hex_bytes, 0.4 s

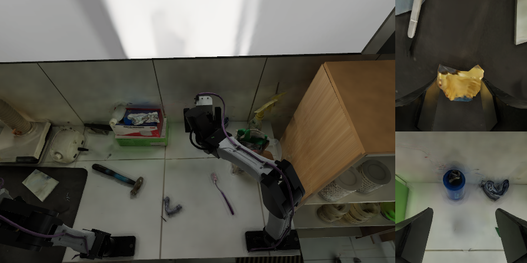R 16 804 534, -2 45 89, 100 -3 3, 87. L -671 959 167, -30 91 28, 73 3 68, 55. Camera 991, 0 86 51, 100 0 0

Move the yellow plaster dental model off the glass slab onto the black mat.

79079889C7E283880F0008008068088007F0800D6A
